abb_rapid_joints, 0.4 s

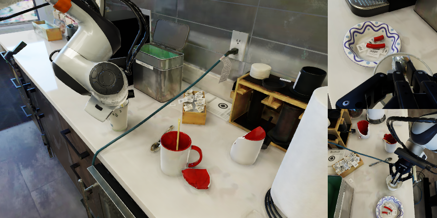R joints 2 2 -10 -137 77 130 46, 548 65 118, 37 70 -61, 90 -43 5, 13. Camera 246 -576 533, 53 64 -55, 78 -63 1
MoveAbsJ [1.6,2.4,-10.2,-137.1,76.7,129.7,45.7], vmax, fine, tool0;
g_MoveTo 13.3;

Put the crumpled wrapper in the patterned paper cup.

MoveAbsJ [1.2,3.1,-10.3,-136.8,77.4,129.1,44.6], vmax, fine, tool0;
g_MoveTo 28.9;
